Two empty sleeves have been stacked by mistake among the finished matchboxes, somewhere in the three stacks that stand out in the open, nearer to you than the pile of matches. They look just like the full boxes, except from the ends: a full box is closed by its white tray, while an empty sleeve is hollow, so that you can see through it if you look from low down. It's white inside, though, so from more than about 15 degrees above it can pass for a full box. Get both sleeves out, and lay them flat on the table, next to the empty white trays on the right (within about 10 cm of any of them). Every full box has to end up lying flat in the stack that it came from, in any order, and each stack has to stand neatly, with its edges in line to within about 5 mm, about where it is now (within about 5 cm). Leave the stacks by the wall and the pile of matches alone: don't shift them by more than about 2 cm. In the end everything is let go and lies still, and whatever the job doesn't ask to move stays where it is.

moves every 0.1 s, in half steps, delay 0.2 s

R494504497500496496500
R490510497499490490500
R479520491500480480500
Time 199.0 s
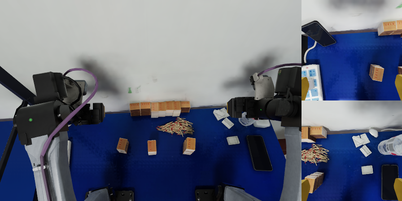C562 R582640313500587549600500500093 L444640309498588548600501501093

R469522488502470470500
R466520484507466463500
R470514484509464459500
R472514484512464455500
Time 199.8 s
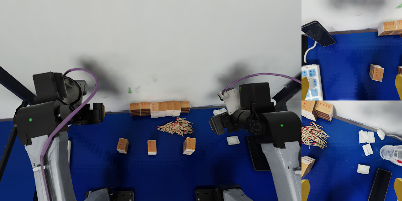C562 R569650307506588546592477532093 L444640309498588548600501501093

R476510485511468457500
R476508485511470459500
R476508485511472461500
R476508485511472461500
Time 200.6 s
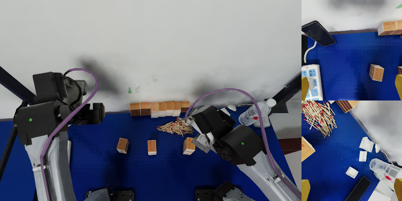C562 R554659300517583552558448563093 L444640309498588548600501501093

R477514477509474459500
R477520475505474456500
R475522473506474454500
R478524469506474452500
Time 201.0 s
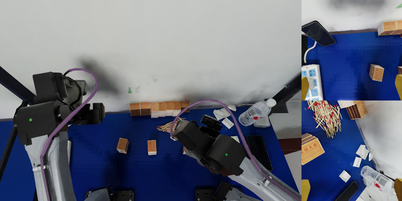C562 R546662296518578559535438571093 L444640309498588548600501501093

R480522467506474452500
R482522466506474450500
R482520466506472450500
R482518466508470451500
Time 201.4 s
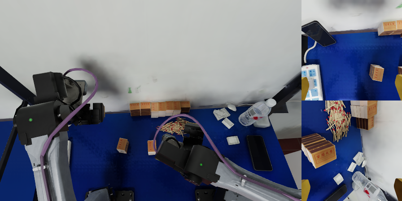C562 R536667291520575564509434575093 L444640309498588548600501501093

R484518466508470451500
R484516466508470449500
R484516468508468449500
R482516468510466449500
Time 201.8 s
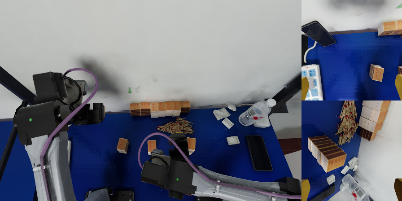C562 R528672285521571568483434574093 L444640309498588548600501501093

R480512467510466449500
R480512465511464447500
R478510467509462447500
R476504467508460449500
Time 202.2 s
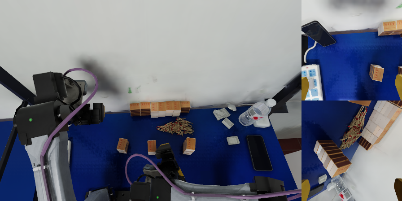C562 R521678277521566572458439568093 L444640309498588548600501501093

R472502466508458449500
R470502466511458447500
R470506464511456445500
R470506464511456445500
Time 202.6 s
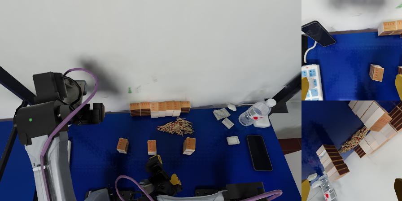C562 R514684270519562576436449558093 L444640309498588548600501501093

R472506464511456445500
R470508462511456447500
R470510462511456447500
R474510465510458449500
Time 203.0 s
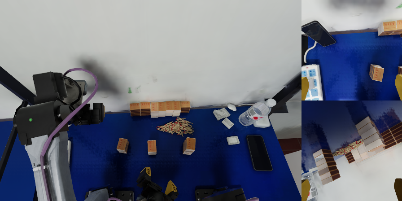C562 R508690262515558580417463542093 L444640309498588548600501501093

R476508469510462453500
R481504475509466459500
R488496486510474469500
R489494491509478473500
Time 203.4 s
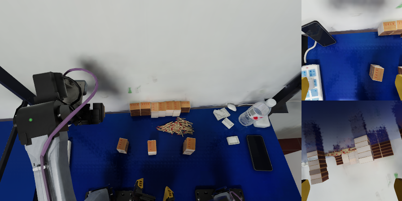C562 R503695255511556582406480526093 L444640309498588548600501501093

R489494491509480475500
R489496491511480475500
R491496489511480477500
R493494493511482479500
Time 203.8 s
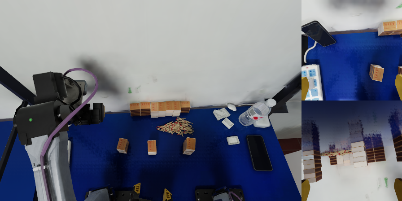C562 R501697253509556583403488519093 L444640309498588548600501501093

R491494493511482479500
R491494493511482479500
R491494493510484481500
R494490497510486483500
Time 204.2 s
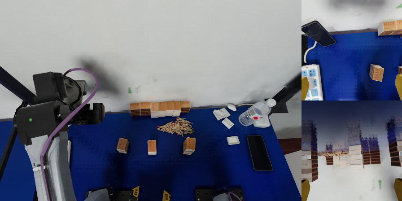C562 R500698251507555583401493514093 L444640309498588548600501501093

R496486501510488485500
R500484504510490485500
R500484504512492487500
R500484504512492487500
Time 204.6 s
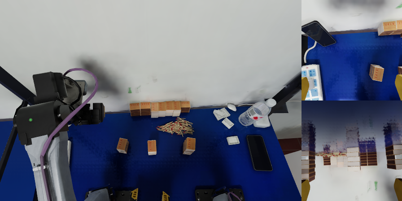C562 R499699249506555583401495511093 L444640309498588548600501501093

R501484504512492487500
R501484506512492487500
R501484506512492487500
R501484506512492487500
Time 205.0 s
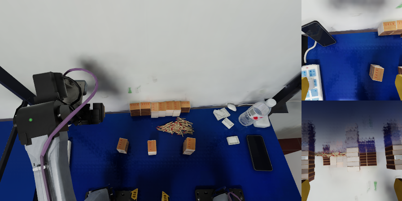C562 R499699249506555583401495510093 L444640309498588548600501501093

R501484506512492487500
R501484506512492487500
R503484504510492487500
R507486505508494487500
R509486505507496489500
R511488505505498491500
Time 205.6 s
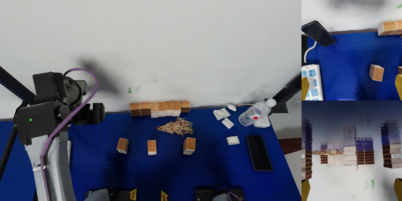C562 R498699249504553584400496508093 L444640309498588548600501501093

R512488503505500491500
R512490503505500491500
R512490503505500491500
R512490503505500491500
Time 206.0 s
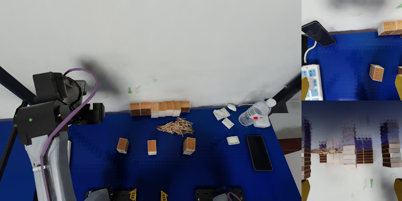C562 R498699250504553585400496507093 L444640309498588548600501501093

R511490505503500490500
R511490505503500492500
R513482512500504496500 L509510493498502500500
R516472520498508500500 L516520488494504501500
R526462531493516507500 L529542479488506502495
R535452541486522512500 L540554473483510504495
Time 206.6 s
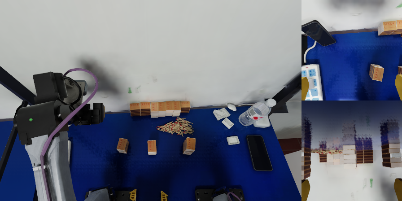C562 R498699249504553585400497507093 L444641309499588547600501501093

R539450543484524514500 L535548474488506502495
R547456546480528512495 L533550478485504504493
R551466545477528507495 L532554482485504504494
R555472547477528505495 L534560484483504504500
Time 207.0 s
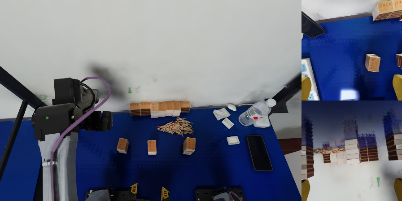C562 R499693254506557582402489514092 L450651305502593536600501494086

R551472547475530509495 L532564482486502502500
R547474542474530513500 L532564484488502502500
R542478535476528513500 L532560484490502503500
R538480533476526515500 L532560488488502502495
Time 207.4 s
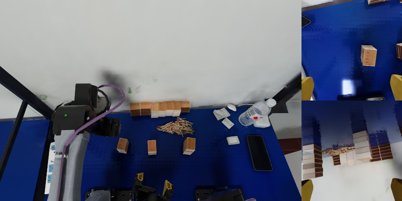C562 R504688262513564576405486529085 L457662302502597525599501488082

R532480532476526517500 L530564490486502502495
R526480531475526519500 L530568490483502504495
R520474535475528525495 L532576488477504503493
R513468538472530531495 L534580486474506501494
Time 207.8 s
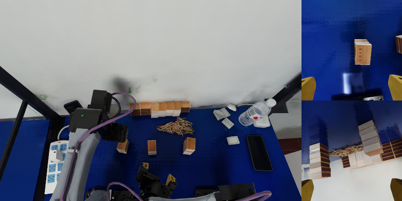C562 R508685268519571568411483542085 L462673299503599516599500484077

R505470527476524529500 L524558489480504502500
R502468531476526531500 L520548488484502500500
R506472531474528533500 L517540490488502499500
R513472540469534536495 L513540490488500499500
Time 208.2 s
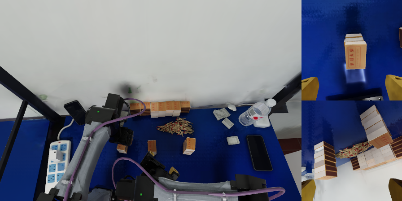C562 R511681275522578558420480556080 L467684297502600504598499480071

R515468542469538538495 L509538489490500499500
R512470534469536540494 L503524492494498501500
R511472528467536538500 L501514492
R514476518467536536500 L499506492
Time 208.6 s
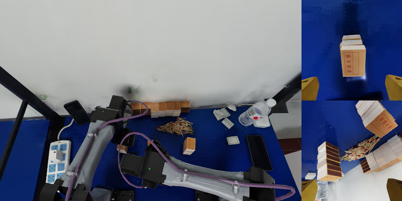C562 R515678283522587544434480573075 L468689297501600502598499479071

R514476514467536536500 L499506490494498501500
R516480504467536536500 L499506488494498503500
R518480498468538534500 L499506488494498503500
R517482492469540536500 L499506488494498503500
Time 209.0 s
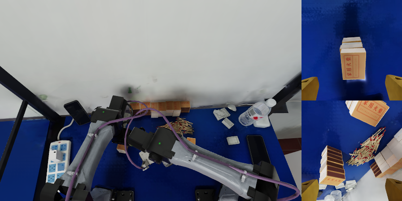C562 R518677290518594529453482587073 L468690298501600503598499479071

R514482488469542536500 L499506488494500501500
R515490480471540535500 L499506488494500501500
R513494475472536531500 L499506490494500501500
R507494473479526526500 L499506490494500501500
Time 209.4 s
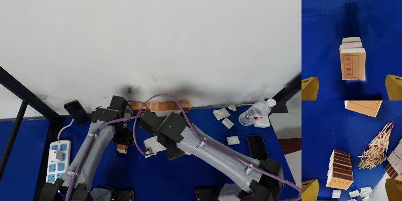C562 R522677292512598514471490595073 L468690298501600503598499480071

R508498471481522520500 L499506490494500501500
R508500471484518518500 L499506490
R507498475486516516500 L499506490
R507494479490514515500 L499506490
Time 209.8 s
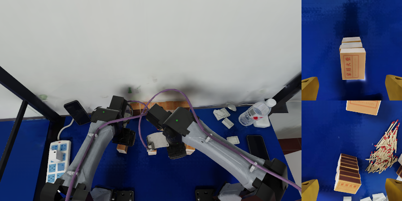C562 R523678292506600505481496598073 L468690298501600502598499480071

R498496484492510513500 L499504492
R492498485493508511500 L499502492
R490502487495508511500 L499500494
R485506488493508511500 L499500494
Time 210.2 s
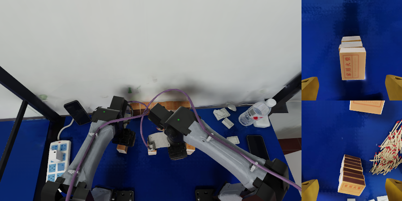C562 R524678291505600502483499599073 L468691298501600501598499480071

R485506488493508511500 L501500494
R485506490493508511500 L501500494
R487506490495508509500 L499500494
R487506490495508509500 L499500494
R487506490495508509500 L499500494
R487506490495506509500 L499500494
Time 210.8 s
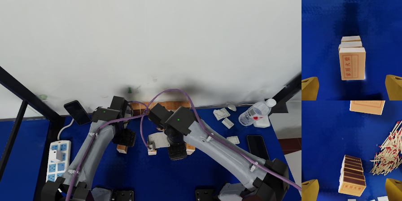C562 R524678291504600502484499599073 L468691297501600501598499480071

R487506490495506509500 L499500494
R489506491495506509500 L499500494
R487506490495506509500 L499500494
R487506490495506509500 L499500494
R487506490495506509500 L499500494
R489506491495506509500 L499500494
R487506490495506509500 L499500494
R489506493495506509500 L499500494
R489504495497504510500 L499500496
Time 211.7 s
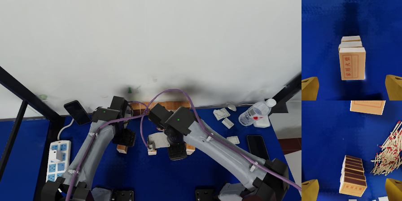C562 R524678290504600501485499599073 L468691297501600501598499480071

R489504495497504510500
R488504497497504510500
R488504497497504510500
R488502497497504510500
R488502497497504508500
R490504497497504508500
R490504497497504508500
R490502497497504508500
R490502497497504508500
R490502497497504508500
R490502497497514508500 L500508498
R490502497497524508500 L500516496
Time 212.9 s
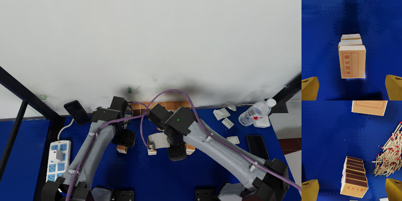C562 R523679290504600500485500599073 L468691297501600500598499480071

R490502499499542508500 L500534496
R492502499499552508500 L502540502
R492502499499554506500 L504540513508500499500
R492502499499542506500 L507526523512500498500
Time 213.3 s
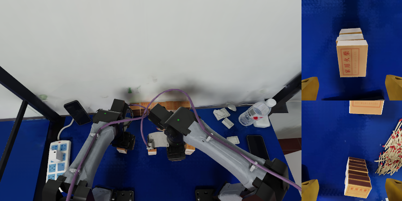C562 R523679290503600500496500600073 L467694293500600496598499480071

R492502499499548506500 L508522529514500498500
R494502499499552506500 L508520529514500498500
R494502499499556506500 L507522527512500498500
R494502499499556506500 L507522525510502497500
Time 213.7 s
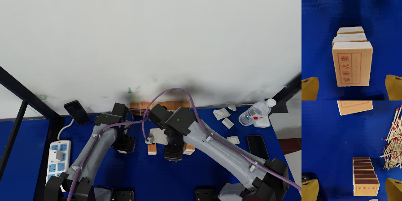C562 R523679289503600500517500599073 L467699292500600495598499480071

R494502499499548506500 L507518525510502497500
R494502499501568506500 L507516525510502497500
R494502499501590506500 L505518523510500497500
R494502501501586506500 L505514523510500497500
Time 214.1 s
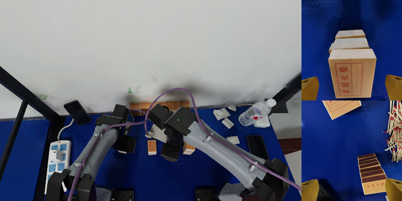C562 R523679289503600500540499592073 L467702293500600495598499480071

R494502501501602506500 L505510523510500499500
R492500501501618506500 L505504523510500499500
R494500501501628506500 L505502523510500499500
R494500501501632504500 L505502521510500497500
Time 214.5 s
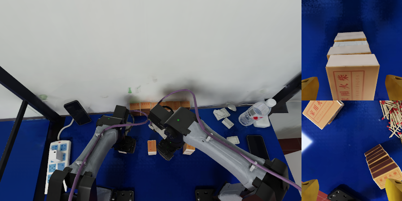C562 R523679289503600500574498567073 L467704293500600496598499480071

R494500501501622504500 L505502521510500497500
R494500501501612504500 L506502519510500499500
R496500503501588504500 L506502519510500499500
R496500503501568504500 L506500519510500499500
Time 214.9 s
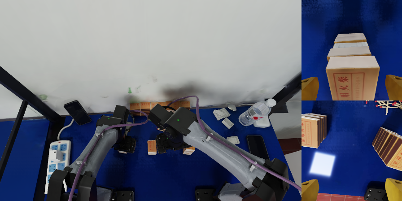C562 R522679288503600499599497515073 L467704293500600496598499480071

R496500503501544504500 L505500521508500497500
R496500503501526504500 L503500521510502497500
R496500503501516504500 L503500521510502499500
R496500503501510504500 L503500521510502499500
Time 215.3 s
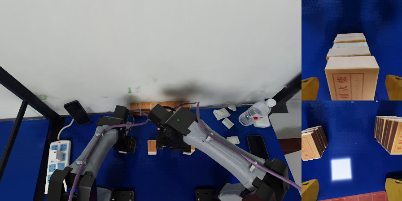C562 R522679288503600499599497485073 L467704293500600496598499480071

R496500503501506504500 L503500521508500499500
R496500503501506504500 L503500521508500497500
R496500503501504504500 L503500521508500497500
R496500503501504504500 L503500521510502497500
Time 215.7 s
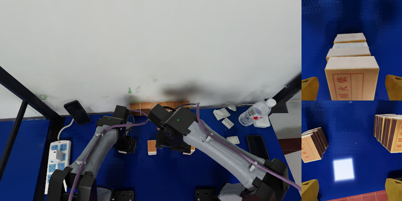C562 R522679288503600499598497481073 L467704293500600496598499480071

R496500503501504504500 L503500521510502499500
R496500503501504504500 L503500521510502499500
R496500503501504504500 L503500521510500499500
R496500503501504504500 L503500521510500497500
R496500503501504504500 L503500521510502497500
L504500519508502499500
L504500519508502499500
L504500519508500499500
L503498521508500497500
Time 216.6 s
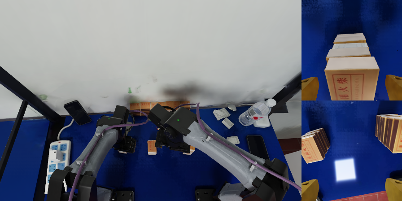C562 R521679289501600499598499480073 L467704293500600496598499480071

L504500519508502499500
L504500519508502499500
L503498521510502499500
L504498519508502497500
L504500519508502497500
L504500519508500499500
L503500521510500499500
L504500519508500499500
L504500519508502499500
L504500519508502497500
L504500519508502497500
L504500519508500499500
L503500521510500499500
L503500521510500499500
L504500519508502497500
L504500519508502499500
L504500519508500499500
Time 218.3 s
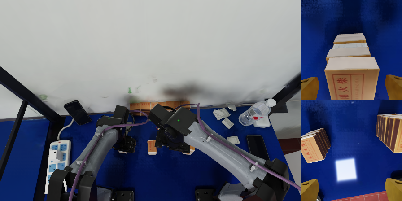C562 R521679289501600499598499480072 L467704293500600496598499480070

L504500519508500499500
L504500519508502499500
L504500519508500497500
L504500519508502497500
L504500519508502499500
L503498521510502499500
L503500521510500499500
L504500519508500499500
L504500519508502497500
L504500519508502497500
L504500519508502499500
L504500519510500499500
L503500521510500499500
L504498519508502497500
L504498519508502497500
L503498521510502499500
L503498521510500499500
L503500521510500499500
L504500519508502497500
L504498519508502499500
L503498521510502499500
L503498521510500499500
L504500519508500497500
L503498521508502497500
L503498521510502499500
L503498521510502499500
L503498521510500499500
L503498521508500497500
L503498521508502497500
L504498519508502499500
L503498521510502499500
L503498521510500499500
L504498519508500497500
L504500519508502497500
L503498521510502499500
L503498521510502499500
L503498521510500499500
L503498521508500497500
L504500519508502497500
L504498519508502499500
L503498521510502499500
L503498521510500499500
L503498521508500497500
L504500519508502497500
L503498521510502499500
L503498521510502499500
L503498521510500499500
L504498519508500497500
L503498521508502497500
L504500519508502499500
L503498521510502499500
L503498521510500499500
L504498519508500497500
L504500519508502497500
L503498521510502499500
L503498521510502499500
L503498521510500499500
L504498519508500497500
L505498527512502498500
L506496533514502498500
L507496537517502496500
L508496535517502496500
L506496533514502498500
L505496525510500497500
L504498517508500499500
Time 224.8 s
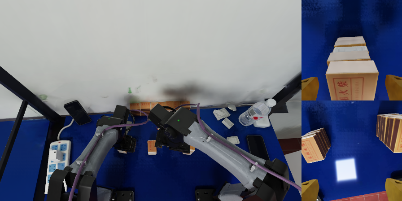C562 R521679289501600499598499480072 L468704294500600498598499480070

L503498510504500499500
L503498510
L503498510
L503498510
L501498510
L501498510
L501498510
L501498510
L501498510
L503498510
L503498510
L503498510
L501498510
L501498510
L501498510
L503498508504502500495
L503498508504502500495
L501498508504500500493
L501498508504500499493
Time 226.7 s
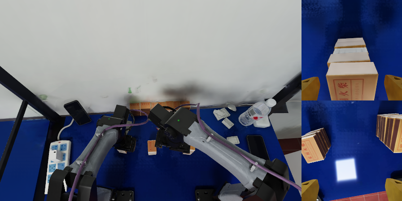C562 R521679289501600499598499480072 L468704295500600498598499480067

L501498506504500499493
L501498506504500500493
L501498506502500500493
L501498504502500500493
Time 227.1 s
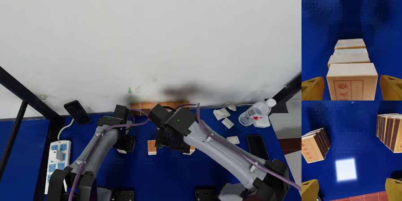C562 R521679289501600499598499480072 L468704295501600499598499480057

L501498504502500500493
L501498506502500500493
L501498506502500500493
L501498506502502500493
